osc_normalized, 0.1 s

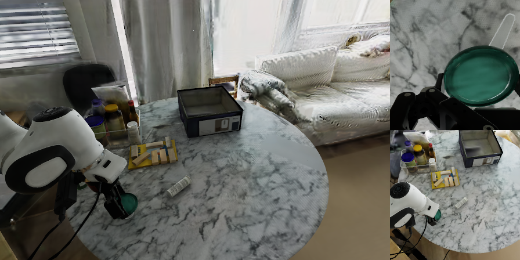R 410 -151 55, 16 -11 -98, 51 86 -1, 87. Camera 230 -571 602, 65 51 -57, 60 -80 -2

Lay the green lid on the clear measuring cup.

[-0.002, -0.003, 0.002, 0.000, 0.000, 0.000, -0.07]
